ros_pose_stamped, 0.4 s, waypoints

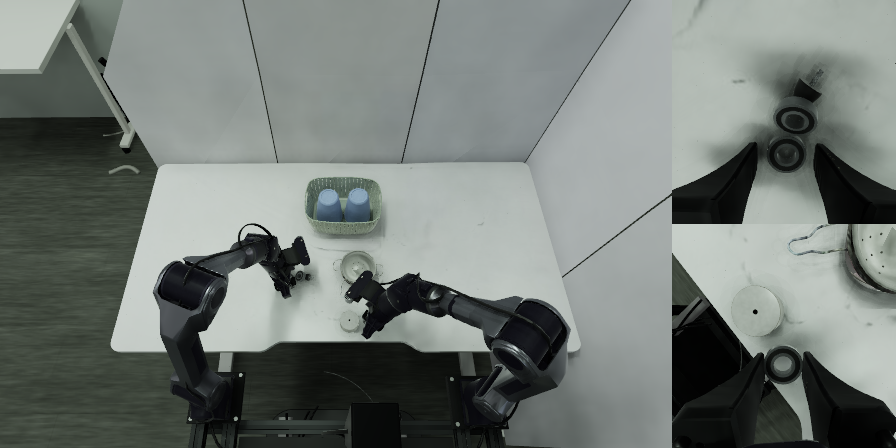R 178 -61 63, 3 25 -97, 82 -56 -12, 31. L 295 161 14, 4 -14 -99, -95 -33 1, 47. Camera -84 10 1015, 48 2 -88, 2 -100 -1
right_pose: {position: {x: 0.1780, y: -0.0611, z: 0.0634}, orientation: {x: -0.879, y: -0.459, z: -0.073, w: 0.106}}
right_gripper: {position: 0.0310}
left_pose: {position: {x: 0.2954, y: 0.1613, z: 0.0143}, orientation: {x: 0.812, y: -0.579, z: 0.059, w: 0.046}}
left_gripper: {position: 0.0465}

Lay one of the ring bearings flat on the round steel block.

right_pose: {position: {x: 0.1759, y: -0.0408, z: 0.0698}, orientation: {x: -0.823, y: -0.549, z: -0.107, w: 0.098}}
right_gripper: {position: 0.0000}
left_pose: {position: {x: 0.2951, y: 0.1614, z: 0.0142}, orientation: {x: 0.812, y: -0.579, z: 0.059, w: 0.047}}
left_gripper: {position: 0.0457}
